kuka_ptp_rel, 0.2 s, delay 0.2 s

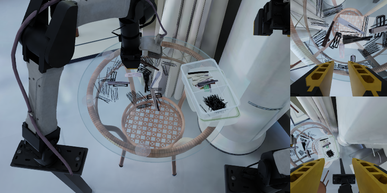R joints 16 78 99 -85 9 13, 275 -255 309, 46 -2 -89, 2 -100 3, 60. L joints -30 117 94 -65 1 54, 343 108 73, 2 -3 -100, -99 -11 -2, 31. Camera -199 1 695, 54 7 -84, 12 -99 0

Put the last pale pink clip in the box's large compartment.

R: GRIP(60.1)
L: PTP_REL {A1 -0.03, A2 -0.04, A3 0.16, A4 -0.06, A5 0.03, A6 -0.02}
L: GRIP(30.5)
